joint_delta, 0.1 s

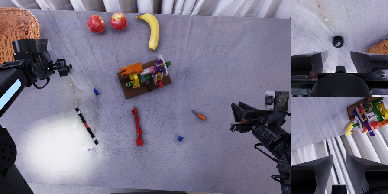R joints -21 58 34 -14 -33 0, 312 -268 227, 80 29 -52, -10 92 37, 24. L joints 9 130 90 -20 5 4, 529 327 77, 50 2 -86, -6 100 -2, 54. Camera 156 -5 766, 34 -1 -94, -3 -100 0

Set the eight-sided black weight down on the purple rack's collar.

R462320344570548376499 L493567541517497499501
